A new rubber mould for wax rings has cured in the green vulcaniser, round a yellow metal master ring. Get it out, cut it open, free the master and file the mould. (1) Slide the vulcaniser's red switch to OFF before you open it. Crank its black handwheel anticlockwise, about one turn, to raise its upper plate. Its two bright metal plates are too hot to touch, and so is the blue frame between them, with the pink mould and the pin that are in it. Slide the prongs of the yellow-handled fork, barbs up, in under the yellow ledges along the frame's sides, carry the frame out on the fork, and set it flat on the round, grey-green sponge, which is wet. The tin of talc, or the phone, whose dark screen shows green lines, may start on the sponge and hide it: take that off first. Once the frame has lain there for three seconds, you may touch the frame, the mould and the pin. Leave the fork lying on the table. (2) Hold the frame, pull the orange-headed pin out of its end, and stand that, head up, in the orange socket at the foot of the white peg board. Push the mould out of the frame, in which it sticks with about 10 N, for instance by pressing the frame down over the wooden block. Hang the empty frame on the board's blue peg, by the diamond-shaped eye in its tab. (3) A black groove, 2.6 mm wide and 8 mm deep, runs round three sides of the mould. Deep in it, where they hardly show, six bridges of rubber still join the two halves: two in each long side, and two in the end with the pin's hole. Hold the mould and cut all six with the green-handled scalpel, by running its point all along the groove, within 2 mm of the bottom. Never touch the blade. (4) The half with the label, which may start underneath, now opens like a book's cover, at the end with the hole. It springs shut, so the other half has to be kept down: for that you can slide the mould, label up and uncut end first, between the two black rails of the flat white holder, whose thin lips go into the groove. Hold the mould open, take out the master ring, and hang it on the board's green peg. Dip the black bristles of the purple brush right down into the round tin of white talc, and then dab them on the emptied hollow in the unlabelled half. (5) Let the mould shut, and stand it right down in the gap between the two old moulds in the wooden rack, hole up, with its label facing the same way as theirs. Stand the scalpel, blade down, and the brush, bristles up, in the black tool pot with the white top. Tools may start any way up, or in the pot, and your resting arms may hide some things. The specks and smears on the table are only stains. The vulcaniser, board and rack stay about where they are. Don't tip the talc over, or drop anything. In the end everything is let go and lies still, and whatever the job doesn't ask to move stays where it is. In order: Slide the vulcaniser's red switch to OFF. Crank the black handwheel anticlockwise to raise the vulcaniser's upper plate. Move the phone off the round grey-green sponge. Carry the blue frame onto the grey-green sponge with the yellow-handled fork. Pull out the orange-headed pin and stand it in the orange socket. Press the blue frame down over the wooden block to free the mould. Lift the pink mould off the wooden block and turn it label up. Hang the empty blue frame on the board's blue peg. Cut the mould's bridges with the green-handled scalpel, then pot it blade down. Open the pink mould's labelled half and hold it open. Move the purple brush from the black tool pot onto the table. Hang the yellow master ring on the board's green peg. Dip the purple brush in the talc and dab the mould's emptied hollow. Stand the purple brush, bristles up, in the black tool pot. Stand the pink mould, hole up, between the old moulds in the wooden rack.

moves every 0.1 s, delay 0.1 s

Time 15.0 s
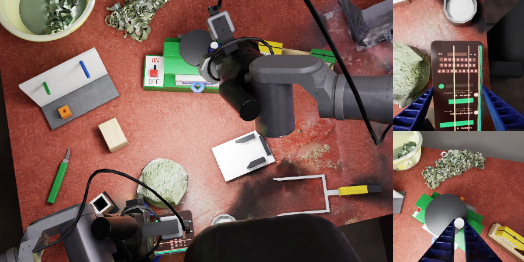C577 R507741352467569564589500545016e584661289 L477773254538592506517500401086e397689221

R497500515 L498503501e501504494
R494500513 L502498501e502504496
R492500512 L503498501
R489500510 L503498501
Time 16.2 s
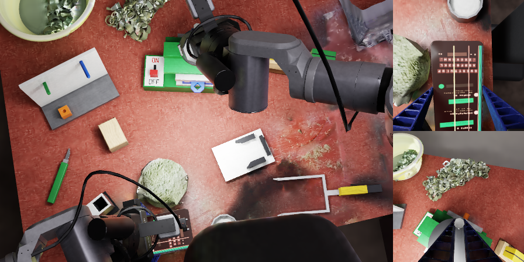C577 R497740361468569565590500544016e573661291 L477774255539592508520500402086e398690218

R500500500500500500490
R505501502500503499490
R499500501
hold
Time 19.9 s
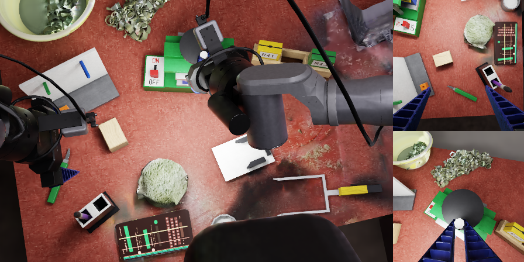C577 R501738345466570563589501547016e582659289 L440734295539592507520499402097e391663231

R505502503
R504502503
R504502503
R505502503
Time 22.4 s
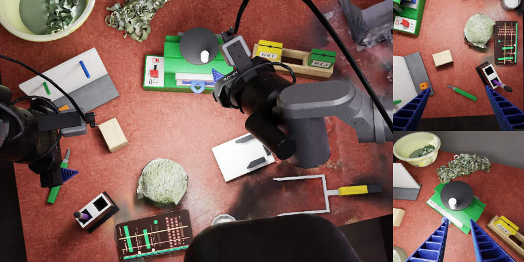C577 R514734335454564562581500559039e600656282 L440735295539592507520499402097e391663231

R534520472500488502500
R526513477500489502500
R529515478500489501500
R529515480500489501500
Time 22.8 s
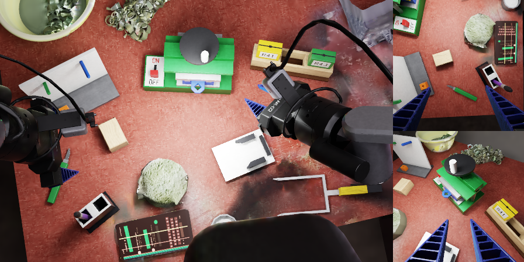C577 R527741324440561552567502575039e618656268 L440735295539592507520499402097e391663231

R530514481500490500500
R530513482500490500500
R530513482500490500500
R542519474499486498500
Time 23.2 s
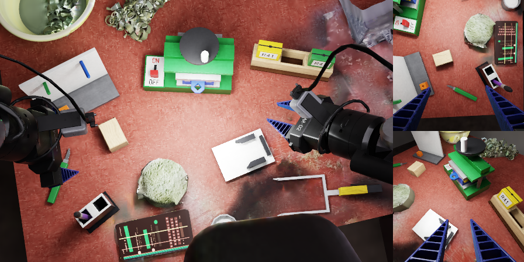C577 R539746315431560541553502585039e625655258 L440735295539592507520499402097e391663231

R552524466498482497500
R559526464498482494505
R559526464498482493505
R558525463498482491500
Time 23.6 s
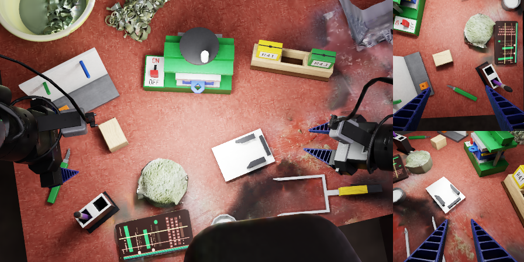C577 R558755301426564520528501596042e629655250 L440735295539592507520499402097e391663231

R559526462498483489500
R557525463499483487500
R555525464500484485500
R540517473500489489500
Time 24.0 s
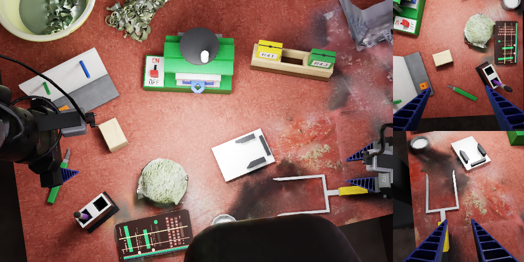C577 R582766286435576501501500600043e630654248 L440735295539592507520499402097e391663231

R526510482500493493500
R513505491500497497500
R505502496
R502501498
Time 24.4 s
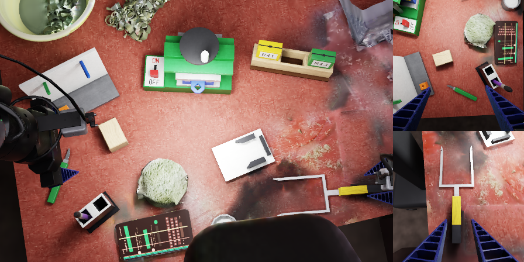C577 R591769280442581496492499600043e630653247 L440735295539592507520499402097e391663231

R501501499
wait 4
R496505498
R491509496
R484518495
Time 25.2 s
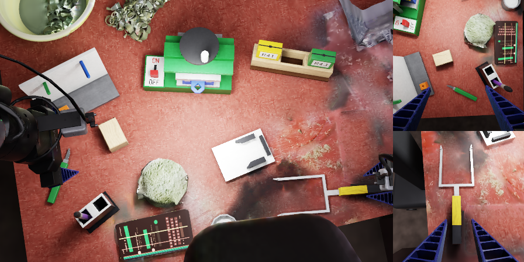C577 R590771280442581496493499600043e630654247 L440735295539592507520499402097e391663231

R479524495
R483519496
R491513498
R498507500499500500460
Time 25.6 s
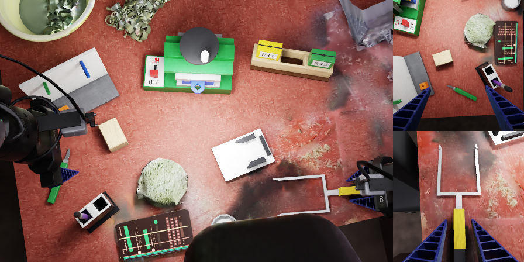C577 R583778278442581496492500600043e629660249 L440735295539592507520499402097e391663231

R500502500499500500460
R501500501500500500471
R500500500500500500482
R500500500500500500482
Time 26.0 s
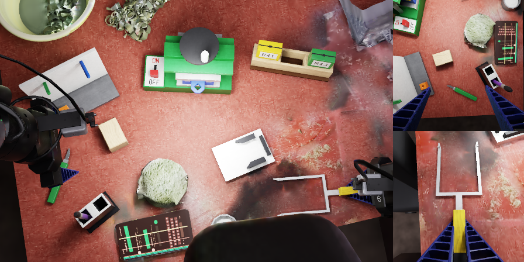C577 R583780278442581495493501600018e629660249 L440735295539592507520499402097e391663231

R500500501500500500482
R499490501
R499480501
R488474503501510500490
R477474504500520500490
R469483502500524501490
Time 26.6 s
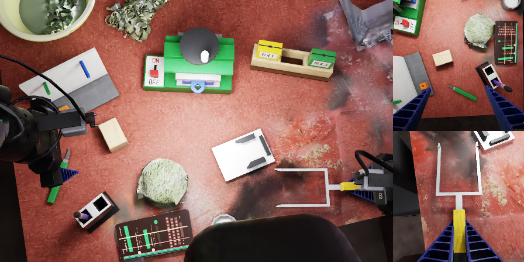C577 R581772280443582503505500600018e630654248 L440735295539592507520499402097e391663231

R468493503501526501490
R467497502500527501490
R467497503500526501490
R471497501500519501490
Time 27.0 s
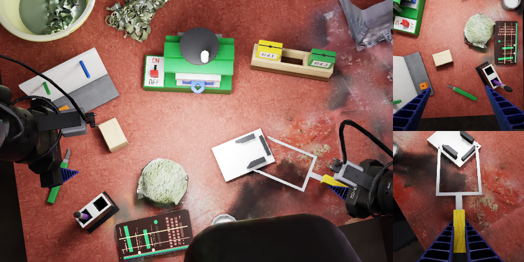C577 R569769283448582526545499590018e629650249 L440735295539592507520499402097e391663231

R477497499499514501490
R480498501500513500490
R479498502500513500490
R478498501499513501490e498521503
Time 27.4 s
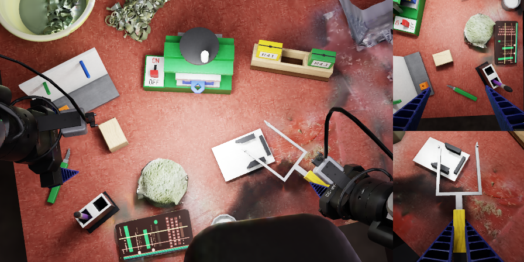C577 R561769284456582538565499576018e626654256 L440735295539592507520499402097e391663231

R477497502500513501490e498525500
R476497503500514502490
R476497503500513501490
R477497503500513501490
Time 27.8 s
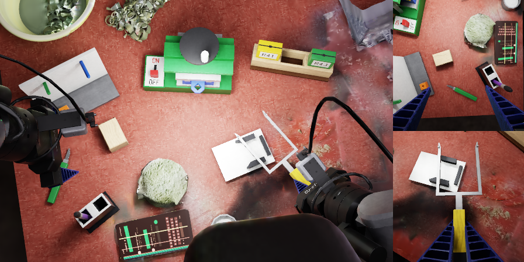C577 R553769285465582546579499561018e623664259 L440735295539592507520499402097e391663231

R476497503500513501490e486533507
R477498503500513501490e483535506
R476497503500514501490
R460496507500519501490
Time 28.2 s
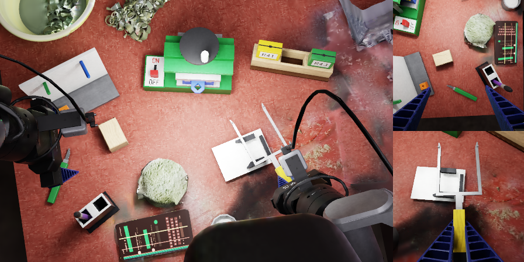C577 R544768287475582552590499544018e614677263 L440735295539592507520499402097e391663231

R443495510500524501490
R434494514501524501490
R434495516501523500490
R436496515501517500490
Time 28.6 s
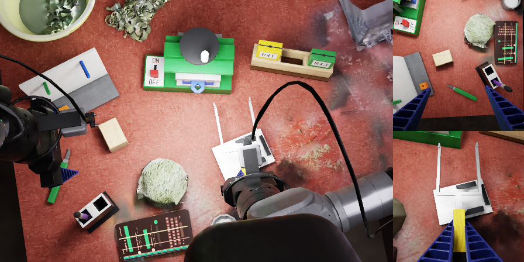C577 R521767290493582557599500512018e587697270 L440735295539592507520499402097e391663231

R439496515501512500490
R458497512501507500490
R473498509501504500490e467491507
R489499505e483491508
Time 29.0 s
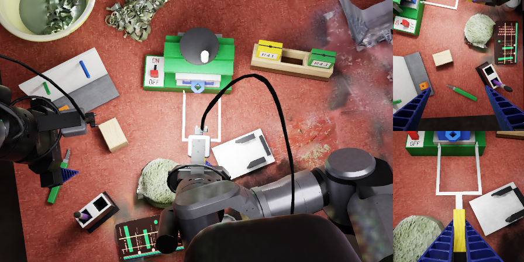C577 R499766294502582558600500497018e561702270 L440735295539592507520499402097e391663231

R496498504
hold
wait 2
R499499503
R499499506500501500490
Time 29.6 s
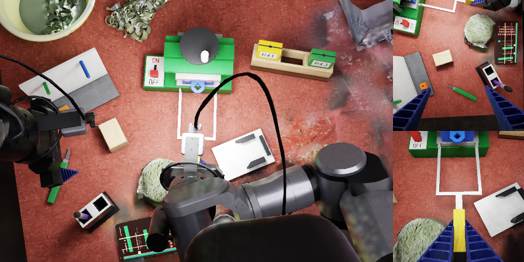C577 R497766295502581558600500496018e557700272 L440735295539592507520499402097e391663231

R499499515
R500499522e500485513
R502499530e502481517
R502498535
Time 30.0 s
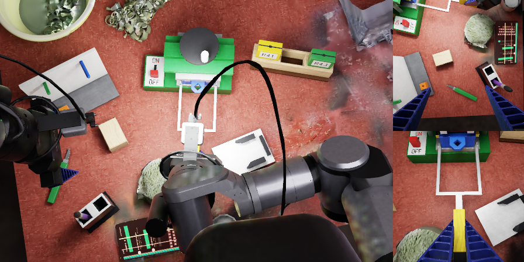C577 R497766301503582557600500495018e558697275 L440735295539592507520499402097e391663231

R503499536
R503498537
R502498536
R502498535
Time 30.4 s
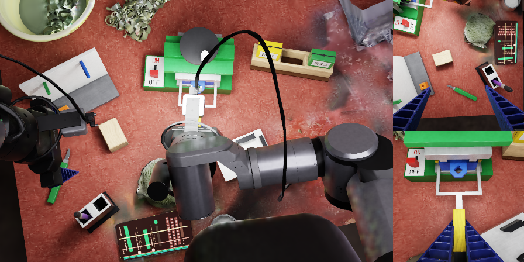C577 R498766316503582558600500496018e559692279 L440735295539592507520499402097e391663231

R502499526e498489507
R502499518e498491506
R501499511
R501499507
